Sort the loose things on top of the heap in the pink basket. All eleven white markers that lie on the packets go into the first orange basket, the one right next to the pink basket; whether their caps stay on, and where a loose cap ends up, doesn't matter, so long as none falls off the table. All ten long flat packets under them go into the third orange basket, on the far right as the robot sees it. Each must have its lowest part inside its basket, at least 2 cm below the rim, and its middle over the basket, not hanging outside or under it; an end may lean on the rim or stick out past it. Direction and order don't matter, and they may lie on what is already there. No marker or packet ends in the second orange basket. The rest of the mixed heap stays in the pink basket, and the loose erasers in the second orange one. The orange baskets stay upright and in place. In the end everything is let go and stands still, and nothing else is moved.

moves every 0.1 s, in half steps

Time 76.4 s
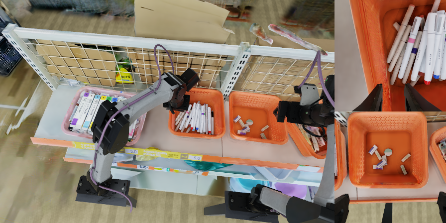C562 R611655327504588546599503487089 L516696353511598519598493480023

L410482487504502503500
L414482488506502501500
L414482490506502501500
L415482494508502501500
L416486492506504501500
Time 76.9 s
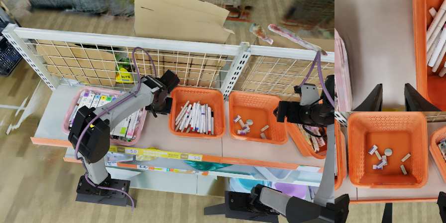C562 R611655327504588546599503487089 L498696350507598520598496482023

L416488490506504501500
L416488490506504501500
L418488490506504503500
L424490491506504503500
L437494492504506502500
